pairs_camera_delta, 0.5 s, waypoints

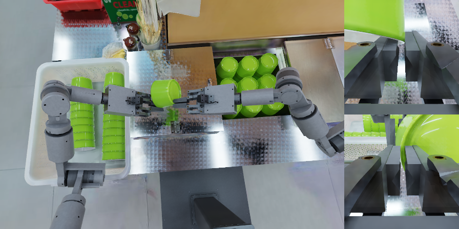R 21 -40 687, -86 4 50, 4 -99 16, 4. L -51 -27 730, 79 11 60, 3 97 -22, 6. Camera 950, 0 -25 -97

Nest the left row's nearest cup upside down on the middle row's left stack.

R: position x=+0 y=-1 z=+0 rotation rx=-0.7 ry=+0.0 rz=+0.6 grip=-4 | L: position x=+0 y=+0 z=-1 rotation rx=+0.1 ry=+0.5 rz=+0.0 grip=+24
